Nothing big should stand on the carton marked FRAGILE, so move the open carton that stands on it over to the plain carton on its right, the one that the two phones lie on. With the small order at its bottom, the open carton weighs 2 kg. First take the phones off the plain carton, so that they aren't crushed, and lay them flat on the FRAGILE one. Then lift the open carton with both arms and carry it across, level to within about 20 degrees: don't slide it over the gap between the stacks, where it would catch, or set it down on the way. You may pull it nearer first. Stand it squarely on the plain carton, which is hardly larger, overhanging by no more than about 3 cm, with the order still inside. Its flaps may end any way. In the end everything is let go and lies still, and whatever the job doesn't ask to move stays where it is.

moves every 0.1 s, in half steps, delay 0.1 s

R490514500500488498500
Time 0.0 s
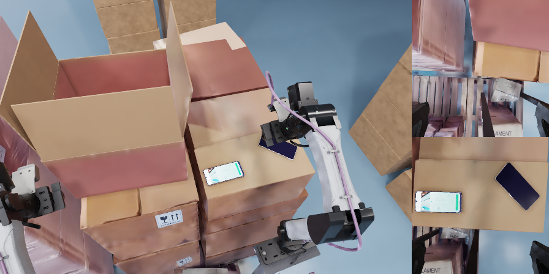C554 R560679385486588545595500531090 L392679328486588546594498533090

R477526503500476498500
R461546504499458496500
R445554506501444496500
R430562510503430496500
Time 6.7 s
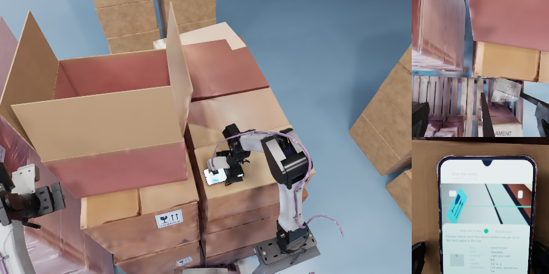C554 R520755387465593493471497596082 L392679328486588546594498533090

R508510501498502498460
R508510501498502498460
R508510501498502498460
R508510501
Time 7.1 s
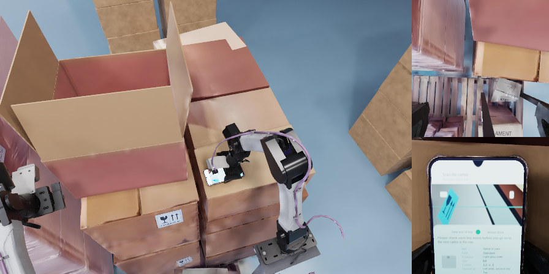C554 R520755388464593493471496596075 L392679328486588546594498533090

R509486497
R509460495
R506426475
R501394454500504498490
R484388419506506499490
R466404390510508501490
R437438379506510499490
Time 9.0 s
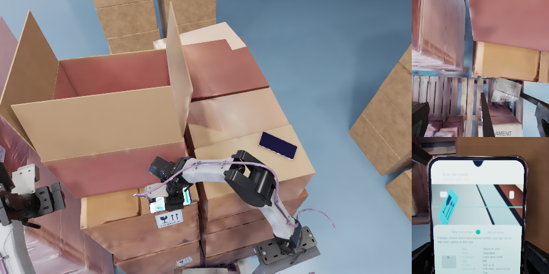C554 R466750357471596496479497598075 L392679328486588546594498533090

R453470527512506516490
R458456522512504516490
R461454520512504516490
R463456521512504516490
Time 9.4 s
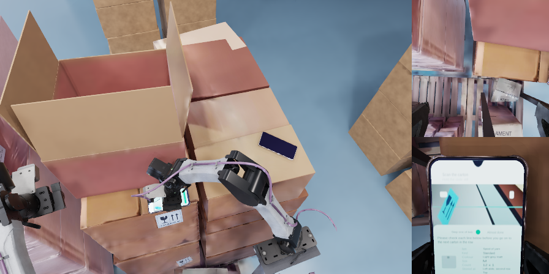C554 R465753358471596497481497598075 L392679328486588546594498533090

R465458519512504516490
R465458519512504514490
R465460517512502514490
R467460517510502514490
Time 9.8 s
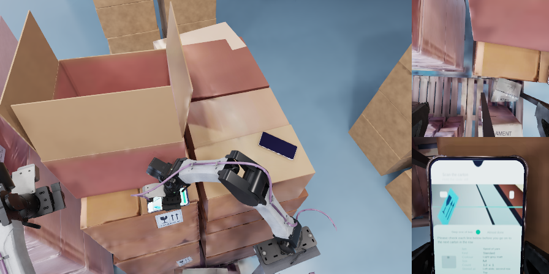C554 R464753359470596498481496598075 L392679328486588546594498533090

R467460517510502514490
R467460517510502514490
R467460517510502514490
R467458517510502514490
R467460517510502514490
R469462516510502514490
R474466512508502511490
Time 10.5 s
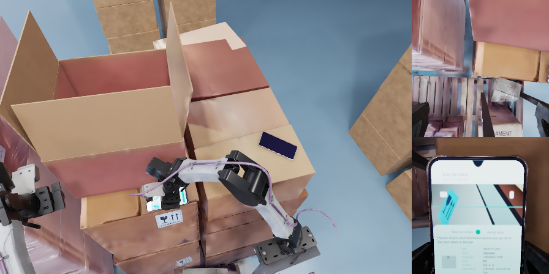C554 R463752359469595499481495598075 L392679328486588546594498533090

R476466513508502511490
R476466513508502511490
R476466513508502511490
R476468513508502511490
R476468511508502511490
R476468511508502511490
R476468511509502509490
R478468511509502509490
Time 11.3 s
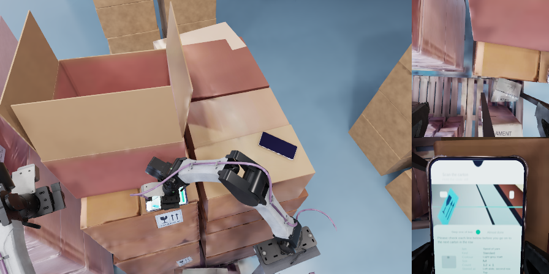C554 R463752359469595499481495598075 L392679328486588546594498533090

R478468511507502509490
R478468511507502509490
R478468511506502511490
R477472517507502509490
R477478521507502509490
R476484525507502509490
R478494525507502509490
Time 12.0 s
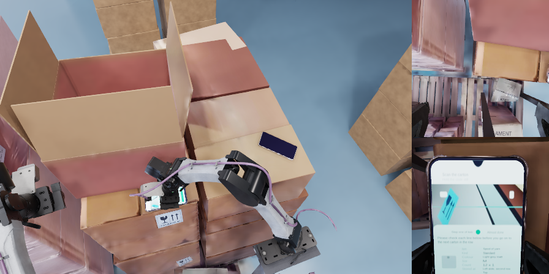C554 R462751359468595499481494598075 L392679328486588546594498533090

R479502521507502509490
R479504521507502509490
R487504516505502507490
R496508512504502503490
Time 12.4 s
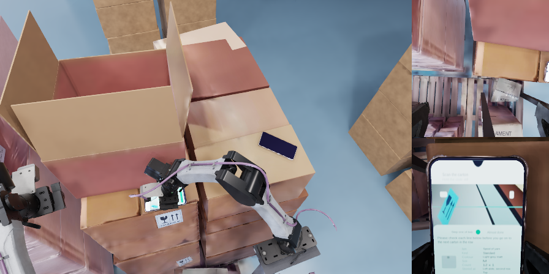C554 R461754360468595500481494598075 L392679328486588546594498533090

R498504512
R498504512
R498502512
R498502512
R498502512
R498504512
R498502512
R498502512
R498502512
R498502512
R498502512
R499502510
R499502510
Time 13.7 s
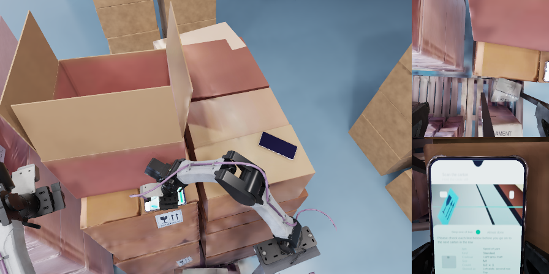C554 R461754360467595499481494598075 L392679328486588546594498533090

R497502508
R499500508
R499500508
R499500506504502501514
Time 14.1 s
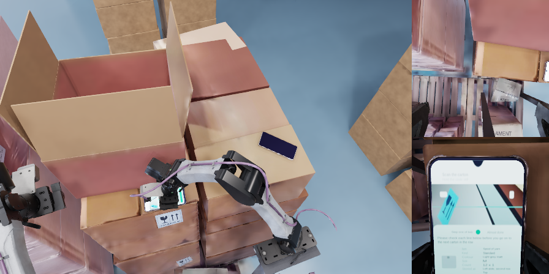C554 R461755360467594499481494598075 L392679328486588546594498533090

R499498506
R499494506504502501508
R502490502
R502472500
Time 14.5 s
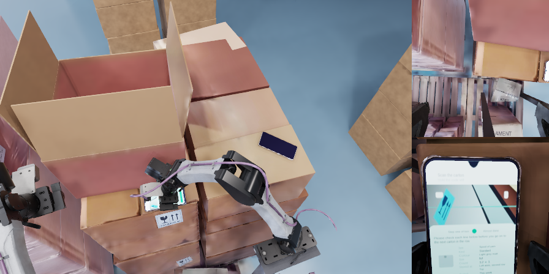C554 R460755361467594501481492598085 L392679328486588546594498533090

R500452498
R517420484
R530386472
R564364467501504506506
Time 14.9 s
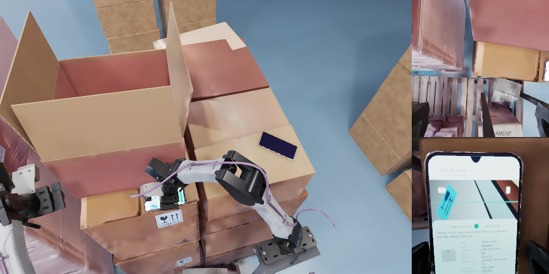C554 R462753361468595501481493598084 L392679328486588546594498533090

R598364464501506508506
R635408480497512508500
R649448502497516508500
R655476521497518510500
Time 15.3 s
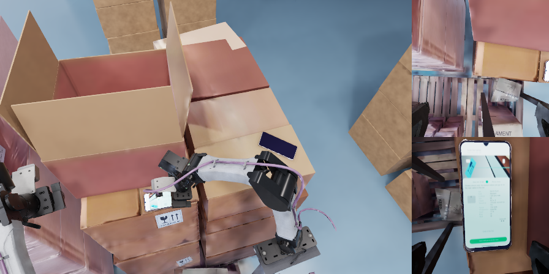C554 R477735358464593504486490599089 L392679328486588546594498533090

R646480526498516514500
R631472530501512520500
R622466535502510525500
R619468540502508525500
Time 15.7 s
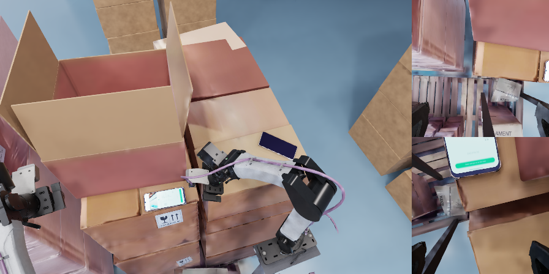C554 R504735365462592509502491600089 L392679328486588546594498533090

R617474544502506525500
R612478549502506525500
R610480551502504525500
R603478556502502525500
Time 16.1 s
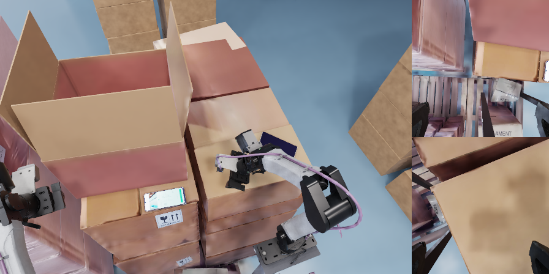C554 R527733377455588517518490598089 L392679328486588546594498533090

R599480557500502524500
R591480564500502526500
R588474572502504527500
R590472574504504529500
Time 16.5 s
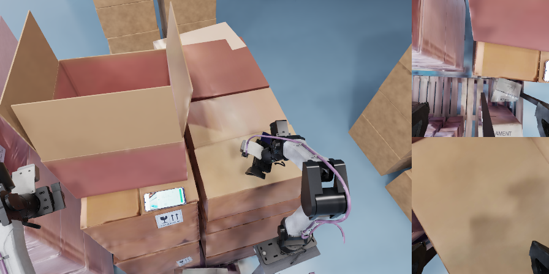C554 R548734391449583523530492595089 L392679328486588546594498533090

R588472574502506529500
R588474574502508529500
R586472572502508529500
R584480571500510528500
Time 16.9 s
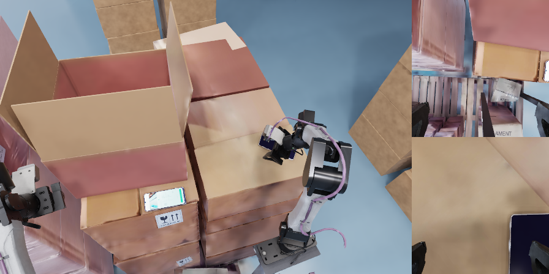C554 R568733407445577531541492591089 L392679328486588546594498533090

R584490571499512530500
R557524549498508528500
R530552527496504524500
R497558506495498519500
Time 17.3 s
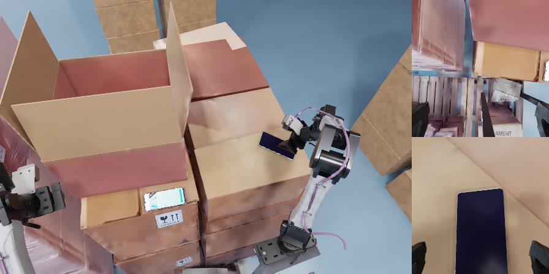C554 R586737420442572538550495587089 L392679328486588546594498533090

R485550504500496514500
R481518503504496511500
R480498499505496509500
R479488495500496510500
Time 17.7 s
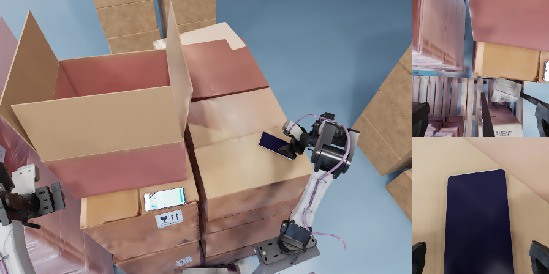C554 R587747421440571537550497586089 L392679328486588546594498533090

R479486493499496510500
R479488491498496512500
R479488491498496512500
R477488490498496512500
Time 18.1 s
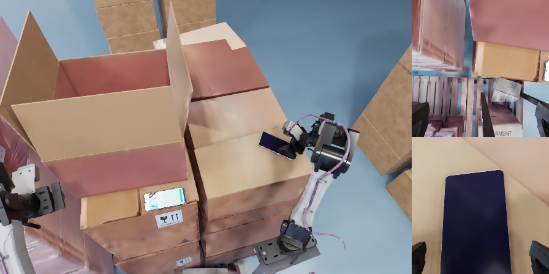C554 R587747421440570538550496586089 L392679328486588546594498533090

R477488490496496512500
R477488490496496512500
R477488490496496512500
R477488490496496512500
R477488490496498512500
R477488490496498512500
R481490489495498509500
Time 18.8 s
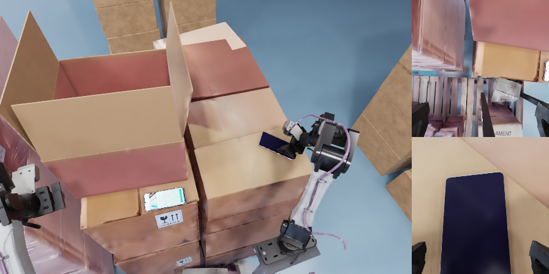C554 R587746421439570539550495587089 L392679328486588546594498533090

R481492489495498509500
R483492489495498509500
R483492489495498507500
R483492491495498507500
